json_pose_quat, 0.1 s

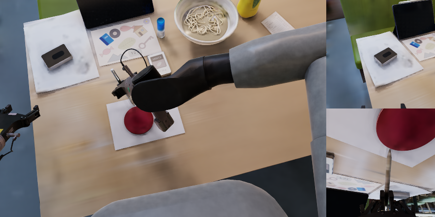R 474 38 80, 49 27 -83, -50 87 -1, 9. L 457 323 105, 75 -24 -62, -28 -96 2, 71. Camera 111 7 815, 33 -9 -94, -25 -97 0
{"right": {"position": [0.474, 0.038, 0.080], "rotation": [0.284, -0.249, 0.923, 0.072], "gripper": 0.009}, "left": {"position": [0.457, 0.323, 0.105], "rotation": [0.072, 0.892, -0.125, 0.428], "gripper": 0.071}}

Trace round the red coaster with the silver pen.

{"right": {"position": [0.472, 0.023, 0.081], "rotation": [0.291, -0.248, 0.921, 0.078], "gripper": 0.007}}
